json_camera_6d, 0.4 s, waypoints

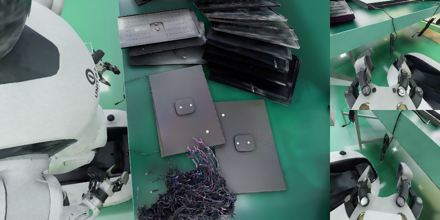R -193 265 918, 53 -64 56, 84 30 -46, 70. L -257 -158 1046, 85 52 1, -49 81 -31, 70. Camera 867, 0 -34 -94
{"right": {"position": [-0.193, 0.265, 0.918], "rotation": [-0.126, -0.710, -0.693, 0.837, 0.299, -0.458], "gripper": 0.070}, "left": {"position": [-0.257, -0.158, 1.046], "rotation": [0.171, -0.257, -0.951, -0.492, 0.814, -0.308], "gripper": 0.070}}

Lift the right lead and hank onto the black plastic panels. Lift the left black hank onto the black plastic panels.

{"right": {"position": [-0.187, 0.262, 0.934], "rotation": [-0.132, -0.711, -0.691, 0.839, 0.292, -0.460], "gripper": 0.070}, "left": {"position": [-0.251, -0.146, 1.057], "rotation": [0.168, -0.256, -0.952, -0.500, 0.810, -0.306], "gripper": 0.070}}
